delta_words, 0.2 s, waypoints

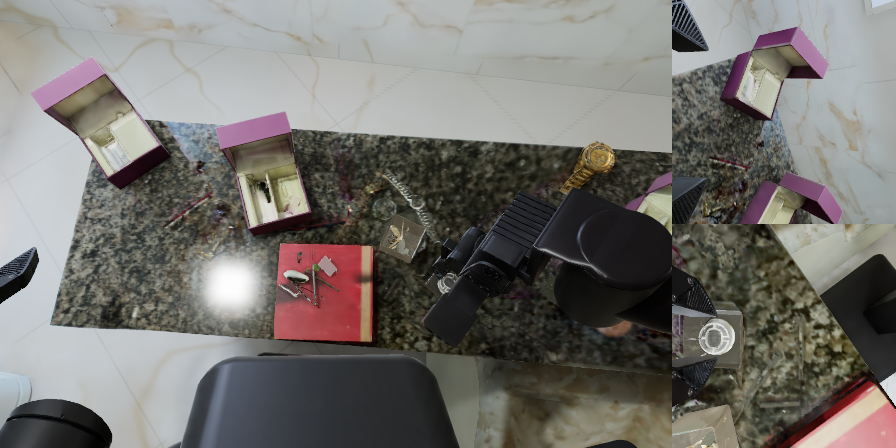R 195 699 114, 0 100 -1, -78 1 63, 37. L -434 558 161, 38 58 72, 88 2 -48, 103. Camera 742, 0 96 29, 100 0 0

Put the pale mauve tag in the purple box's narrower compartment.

R up 16 away 2 tipaway 0 close 1
